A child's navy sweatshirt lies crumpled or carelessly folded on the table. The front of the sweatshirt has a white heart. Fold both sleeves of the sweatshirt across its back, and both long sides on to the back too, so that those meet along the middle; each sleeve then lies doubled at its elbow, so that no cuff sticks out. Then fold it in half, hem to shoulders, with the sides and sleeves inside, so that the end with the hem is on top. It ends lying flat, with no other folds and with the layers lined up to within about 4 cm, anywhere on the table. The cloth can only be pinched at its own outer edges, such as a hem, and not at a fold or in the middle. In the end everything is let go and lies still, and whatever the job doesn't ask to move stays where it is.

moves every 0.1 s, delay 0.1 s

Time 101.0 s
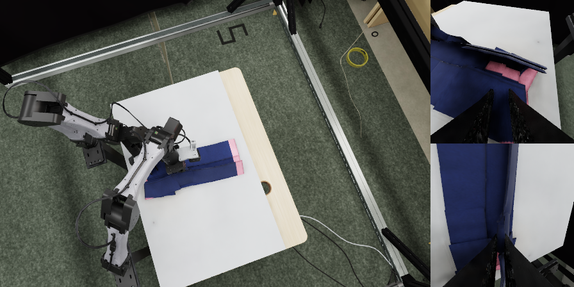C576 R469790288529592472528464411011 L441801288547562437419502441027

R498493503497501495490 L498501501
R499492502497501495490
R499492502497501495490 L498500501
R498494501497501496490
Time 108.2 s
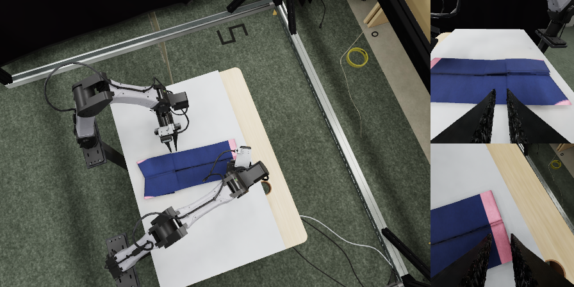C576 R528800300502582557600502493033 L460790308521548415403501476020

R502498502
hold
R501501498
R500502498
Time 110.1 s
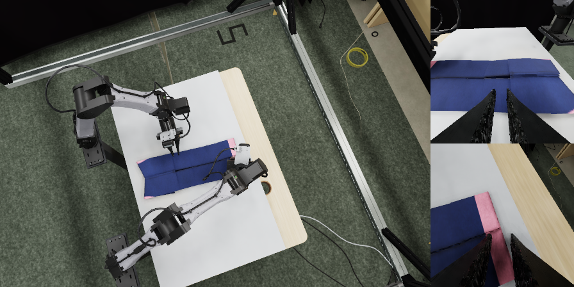C576 R529806305503580559600499496033 L463793304524548416403505476020

R502508504 L494530494499500505500
R501508504 L492530493499500506500
R501508504 L491529493499501506500
R500509503 L490528493498501506500
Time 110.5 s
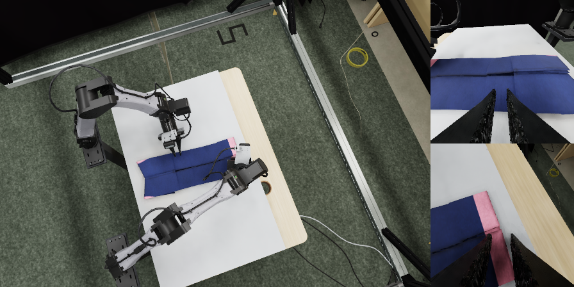C576 R529806305504580560600498496033 L464796305525548416403507475020

R500509503 L490526493498501506500
R500509503 L490525493498501506500
R499509503 L490524493498501506500
R499509502 L490523493498501506500
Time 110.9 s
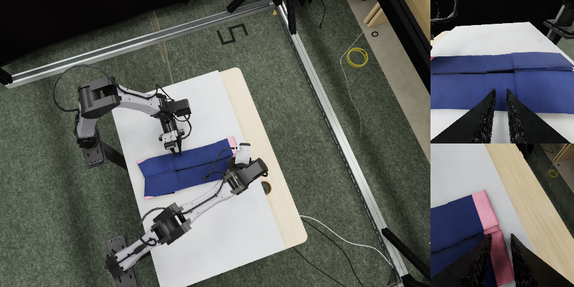C576 R530806306504580560600497497033 L464799305525548416403507475020

R498509500 L489521492498501506500
R497509497497501501491 L489519492498501506500
R497509496497501501491 L488519492498501507500
R497508496498501501472 L488518492498501507500
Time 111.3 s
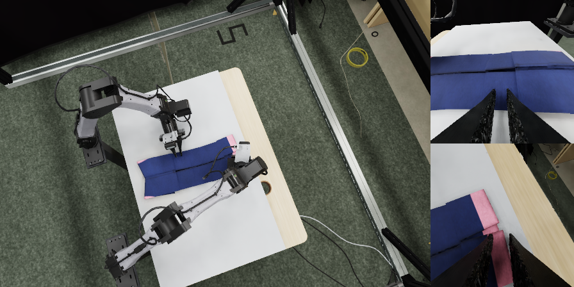C576 R530806307505579561600496497027 L464800305526548416404507475020

R497508495498501502476 L488518492498501507500
R495509494497501503488 L490516493498501506500
R495508494498501503488 L494509496499500504500
R494508495498501503489 L497505498
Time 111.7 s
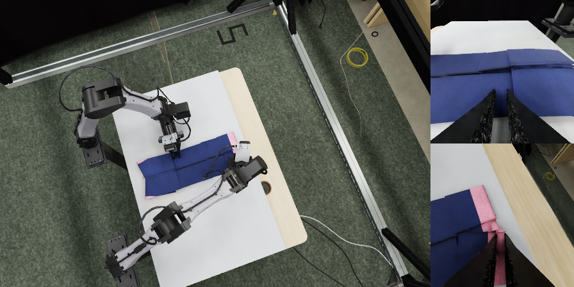C576 R531806308506579561600495497013 L462803303523548415403503475020

R494508494498500503490 L497505498
R495508494498500503490 L497505499
R495508495498500503490 L497505499
R494507495498500503490 L497505499
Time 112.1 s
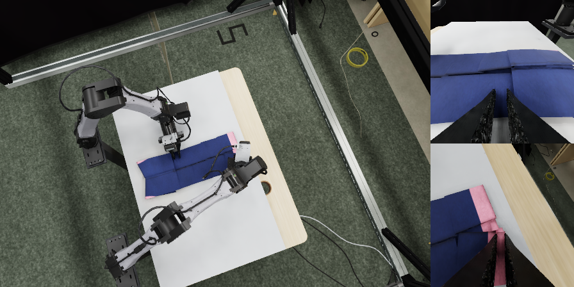C576 R531806308507579561600494496013 L462803303523547415403502475020

R494508495498500503490 L497504499
R494508495498500503490 L497504499
R494508494497500504490 L497504500
R494508494497500504490 L497504500
R495507495498500503490 L497504500
R495507495498500503490 L497504500
R495507495498500503490 L497504500
R495507495498500503490 L497504500
R495507495498500503490 L497504500
R495502495498498501490 L497504500
R494498494498496499490 L497504500
R492487494499491494490 L497504501
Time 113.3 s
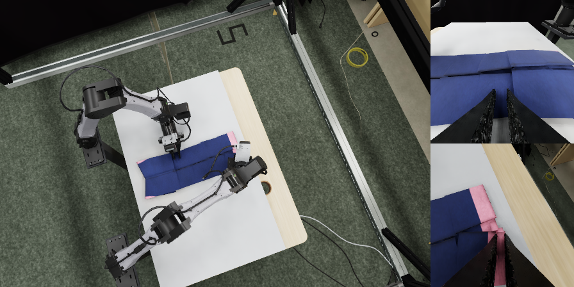C576 R531806308507579561600494496013 L462803303523547415403502475020

R491475493499486489490 L497504501
R489463492499482485490 L497504501
R489451491500480482490 L497504501
R488438492501481481490 L497504501
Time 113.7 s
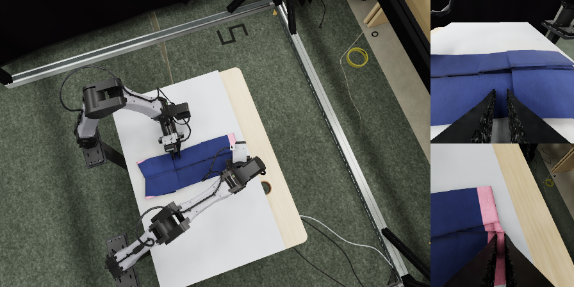C576 R529805307507579561599486507012 L462803303523547415403502475020

R489425495504482481490 L497504501
R494426500506486484490 L497504501
R499429504508490486490 L497504501
R500435506509493488490 L497504501
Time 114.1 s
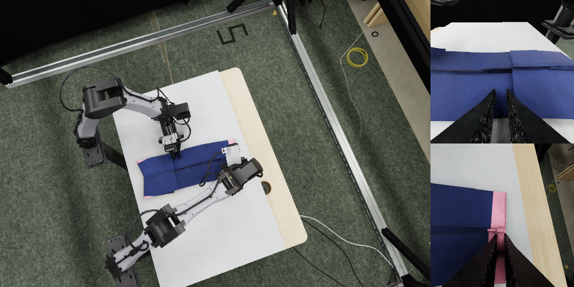C576 R525801303505582557595479521012 L462803303523547415403502475020

R494428505509494490490 L497504501
R495429505509495491490 L497504501
R496429506509495491490 L497504501
R492421506510495491490 L497504501
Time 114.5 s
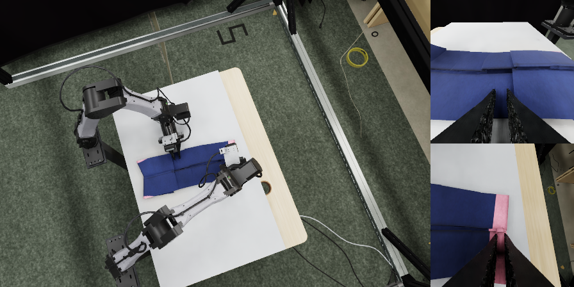C576 R524797303505582556595478524012 L462803303523547415403502475020

R494427506509495492490 L497504501
R496429507510496491490 L497504501
R492420506510496491490 L497504501
R494423507511496491490 L497504501
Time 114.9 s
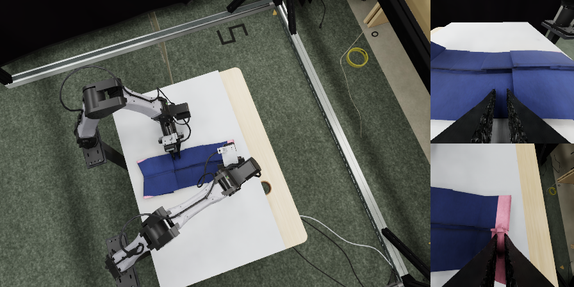C576 R522795302503583556595479525012 L462803303523547415403502475020

R496425507511496491490 L497504501
R490419505511496490490 L497504501
R492425505511496490490 L497504501
R494427506511496490490 L497504501
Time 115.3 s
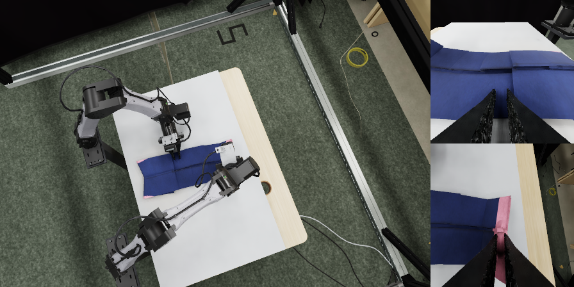C576 R520790302503583555594479526012 L462803303523547415403502475020

R488422505511497490490 L497504501
R481419501510497490490 L497504501
R482423502510497491490 L497504501
R488428503511497491490 L497504501
